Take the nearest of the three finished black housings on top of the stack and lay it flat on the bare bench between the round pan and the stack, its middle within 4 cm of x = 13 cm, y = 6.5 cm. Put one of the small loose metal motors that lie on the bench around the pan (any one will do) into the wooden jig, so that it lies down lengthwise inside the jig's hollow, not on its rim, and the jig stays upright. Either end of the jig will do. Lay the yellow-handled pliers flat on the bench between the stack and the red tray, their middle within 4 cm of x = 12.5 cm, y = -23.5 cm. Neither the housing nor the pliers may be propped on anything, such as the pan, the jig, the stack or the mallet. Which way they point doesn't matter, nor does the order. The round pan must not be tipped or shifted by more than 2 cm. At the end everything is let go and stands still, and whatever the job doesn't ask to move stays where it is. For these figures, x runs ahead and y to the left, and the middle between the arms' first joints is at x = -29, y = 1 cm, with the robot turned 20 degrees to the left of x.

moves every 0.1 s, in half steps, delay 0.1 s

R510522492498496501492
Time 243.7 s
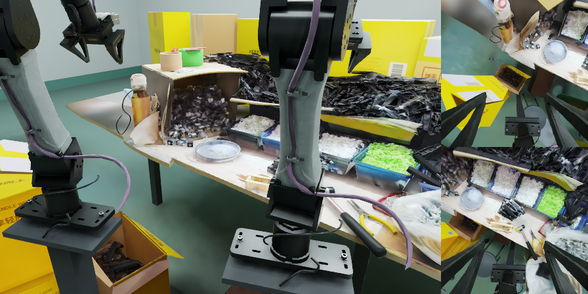C523 R559527420509589545597503474090 L427528456511589544597501475090

R523542486496492499492
R533562480494486500483
R537562483499480498487
R534554488503476497493
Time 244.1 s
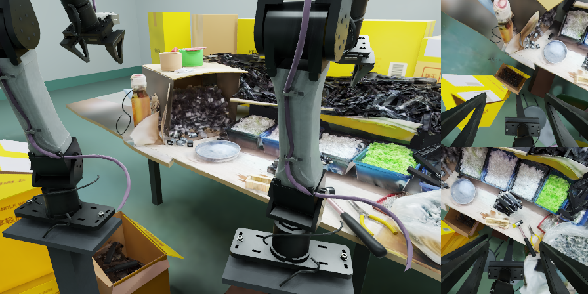C523 R564538415507592538597503474070 L427528456511589544597501475090

R533554491504474494486
R533554493504472494486
R537560490504472494493
R525536498507476496500
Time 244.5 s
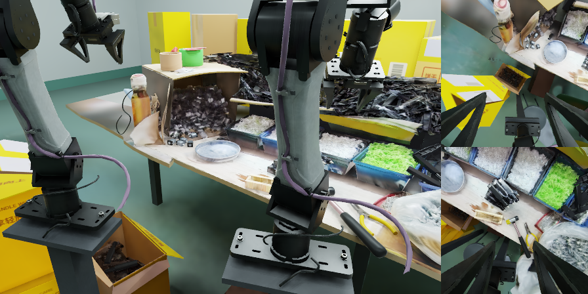C523 R569548411504594535598502481057 L427528456511589544597501475090

R523542500505476496486
R526552502504474499486
R531572492500476500493
R522552497502480499500
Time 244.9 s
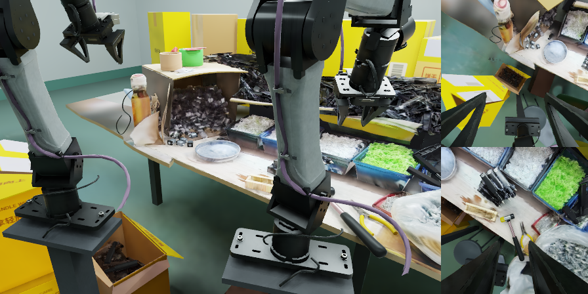C523 R573556408502594533599501489043 L427528456511589544597501475090

R519550500504478499489
R522554501503478497489
R523576494500478500494
R520586491498476501500
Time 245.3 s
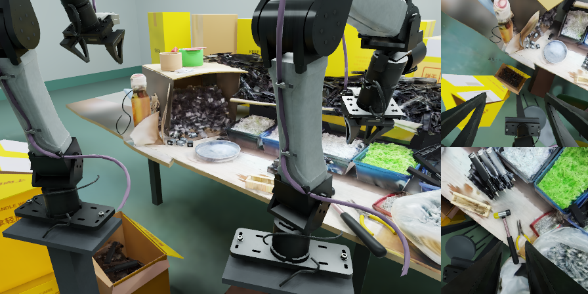C523 R577568405499596529600502497033 L427528456511589544597501475090

R519584494499476498500
R520576495501476497500
R515554501503482497500
R513546502503484497500
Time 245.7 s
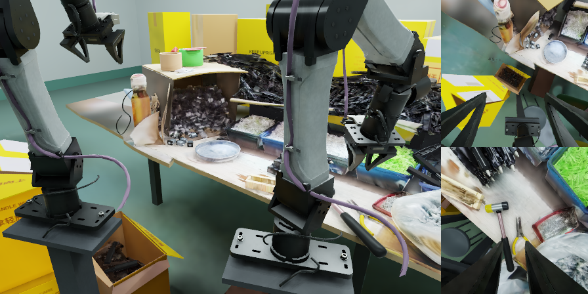C523 R579581403495597526600503506033 L427528456511589544597501475090

R509540501503486497500
R504542499499486498500
R503540497500488500500
R503532497500490500500
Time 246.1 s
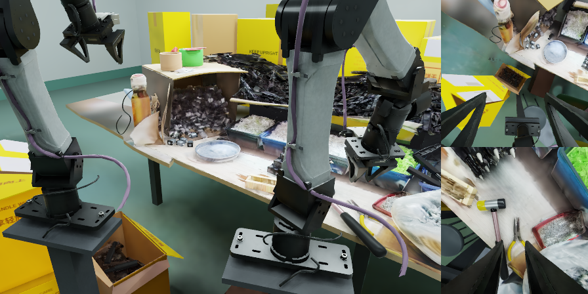C523 R580587403495597525599502511033 L427528456511589544597501475090

R503526497500492500500
R501524496500494500500
R498524494498494501500
R497524492
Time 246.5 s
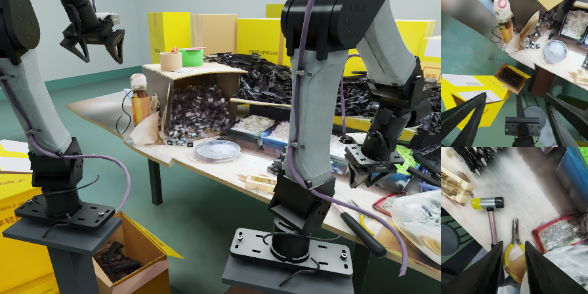C523 R581590403495597525599501515033 L427528456511589544597501475090

R498524494
R498518494
R498514494
R496510495
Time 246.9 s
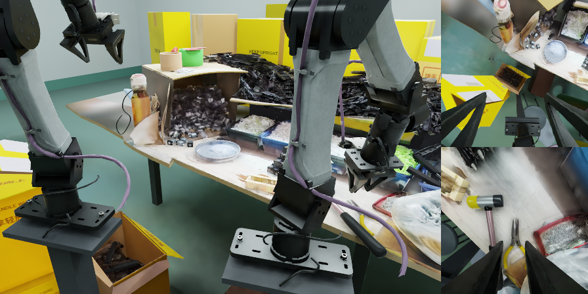C523 R581592403495597525599501516033 L427528456511589544597501475090

R496508493
R494508494
R494508494
R494506494
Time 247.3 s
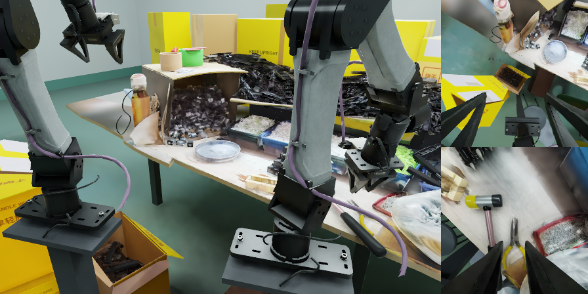C523 R581593403496597525599500516033 L427528456511589544597501475090

R494504496
R497502499
hold
hold
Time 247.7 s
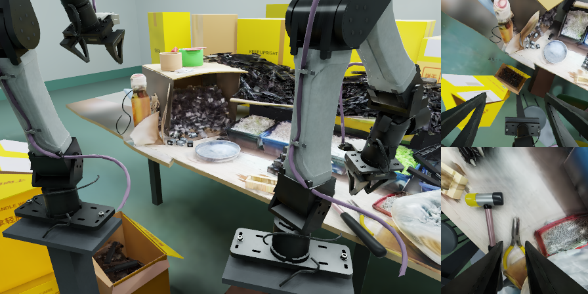C523 R581594402495597524599501516033 L427528456511589544597501475090

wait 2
R501516497
R506532494
R504530494
R508528499
R512524504503498495500
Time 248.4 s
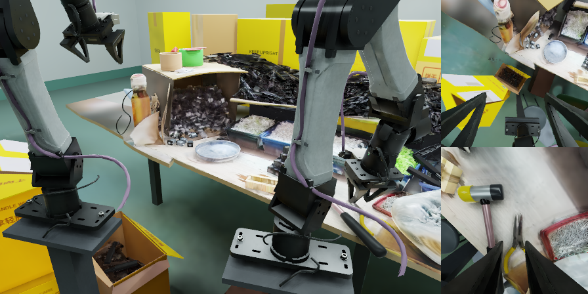C523 R581598400492597522599504516033 L427528456511589544597501475090

R512524504
R508524506
R508518506
R508516506
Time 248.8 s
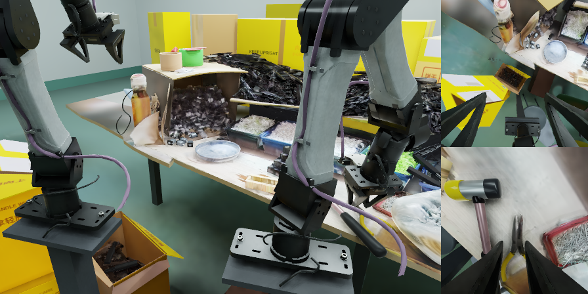C523 R581602400493597522599504516033 L427528456511589544597501475090

R508516506
R508518504
R506518504
R506512504
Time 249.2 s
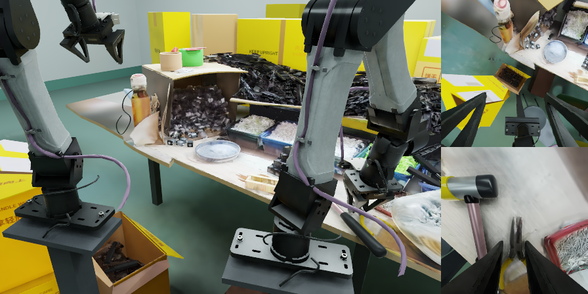C523 R581604400493597523599503516033 L427528456511589544597501475090

R506508504
R506508504
R506508504
R506508504
R506508504
R506508504
R506508504
R506504504
R506498504
R506498504503500497467
R505498503503500497467
